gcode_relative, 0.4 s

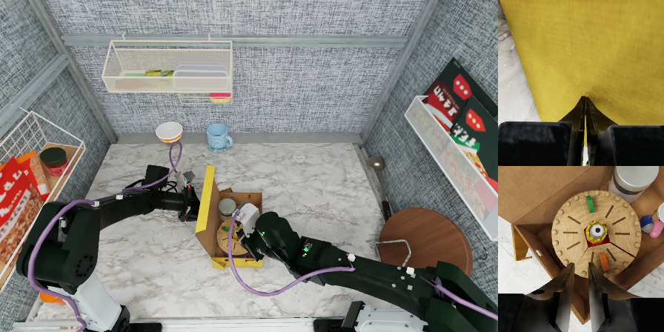R 223 -19 116, 53 64 -57, 78 -63 1, 15. L 314 97 108, 15 -88 -46, -2 -46 89, 0. Camera -76 -17 806, 65 -2 -76, -2 -100 1

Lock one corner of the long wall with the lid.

T1 G91 G1 X-21.6 Y15.8 Z0.4 A1.8 B-1.8 C15.9 S15.4
T2 G91 G1 X0.3 Y-0.4 Z0.0
